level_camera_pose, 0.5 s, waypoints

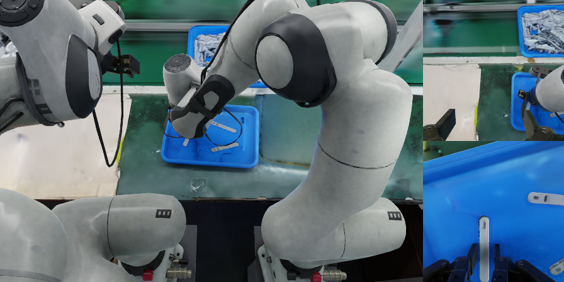R -85 907 514, 3 100 -1, 94 -3 -33, 26. L -236 537 467, 0 89 46, 100 1 -1, 88. Camera 923, -1 88 47, 100 1 0
R479727378503600499594497467026 L441634367500589546600501499088

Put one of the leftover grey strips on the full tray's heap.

R478728378501600500594499467000
